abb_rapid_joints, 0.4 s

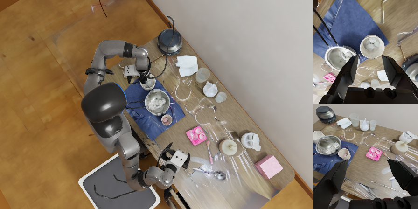R joints 13 -35 -69 -50 13 75 84, 163 -273 205, 75 32 -58, 38 -93 -3, 82. L joints -105 58 -90 6 28 -81 -47, 243 114 137, -1 -1 -100, 62 78 -1, 50. Camera 81 -214 1182, 12 17 -98, 80 -60 0
T_ROB_R: MoveAbsJ [13.0,-35.1,-69.2,-49.5,13.5,75.4,83.7], vmax, fine, tool0;
T_ROB_R: g_MoveTo 81.8;
T_ROB_L: MoveAbsJ [-105.0,58.4,-89.7,6.3,27.8,-81.2,-47.3], vmax, fine, tool0;
T_ROB_L: g_MoveTo 50.1;

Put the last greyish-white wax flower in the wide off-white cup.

Stop;
